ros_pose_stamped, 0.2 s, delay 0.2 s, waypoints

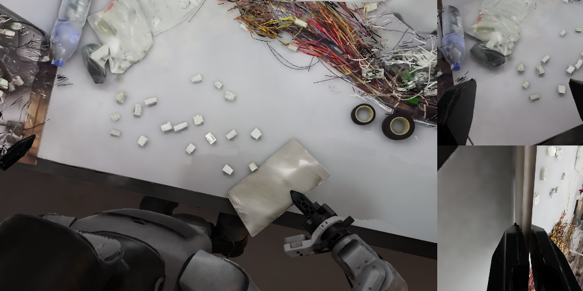R 125 -249 72, 47 65 -59, 37 46 80, 6. L 161 286 246, 77 -27 -58, -33 -94 0, 80. Camera 188 -175 713, 2 16 -99, 18 -97 -16
right_pose: {position: {x: 0.1246, y: -0.2493, z: 0.0718}, orientation: {x: 0.287, y: 0.846, z: 0.431, w: 0.130}}
right_gripper: {position: 0.0060}
left_pose: {position: {x: 0.1611, y: 0.2862, z: 0.2462}, orientation: {x: 0.876, y: -0.151, z: 0.451, w: 0.077}}
left_gripper: {position: 0.0798}

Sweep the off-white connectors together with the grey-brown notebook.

right_pose: {position: {x: 0.1756, y: -0.1835, z: 0.0674}, orientation: {x: 0.283, y: 0.846, z: 0.435, w: 0.123}}
right_gripper: {position: 0.0000}
left_pose: {position: {x: 0.1611, y: 0.2862, z: 0.2463}, orientation: {x: 0.876, y: -0.151, z: 0.451, w: 0.077}}
